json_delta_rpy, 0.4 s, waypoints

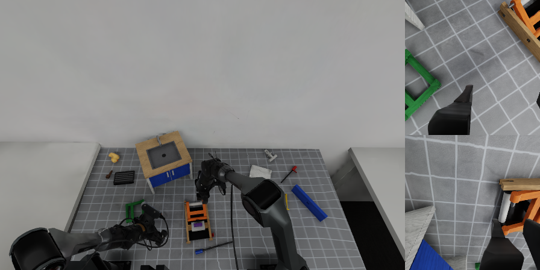R 306 -10 76, -6 24 -97, -99 -13 3, 32. L 166 154 71, 34 -30 -89, -56 -83 6, 79. Camera -78 -27 965, 63 1 -78, 1 -100 0

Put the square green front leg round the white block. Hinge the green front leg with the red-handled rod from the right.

{"right": {"position": {"x": 102.9, "y": -124.0, "z": 16.3}, "rotation": {"roll": -2.0, "pitch": -8.1, "yaw": -3.3}, "grip": 0.33}, "left": {"position": {"x": 11.9, "y": 87.9, "z": 3.9}, "rotation": {"roll": 16.1, "pitch": 8.3, "yaw": -22.6}, "grip": 1.00}}
